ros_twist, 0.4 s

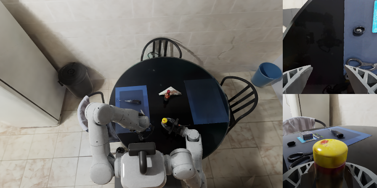R 357 -188 64, 58 79 -21, 80 -60 -2, 41. L 259 3 121, 1 0 -100, 100 0 1, 52. Camera -80 -9 1356, 48 0 -88, -5 -100 -2

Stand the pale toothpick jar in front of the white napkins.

right_twist: {linear: {x: 0.106, y: -0.090, z: 0.001}, angular: {x: 0.00, y: -0.01, z: -0.22}}
right_gripper: {position: 0.028}
left_twist: {linear: {x: 0.000, y: 0.000, z: 0.000}, angular: {x: 0.00, y: 0.00, z: 0.00}}
left_gripper: {position: 0.053}
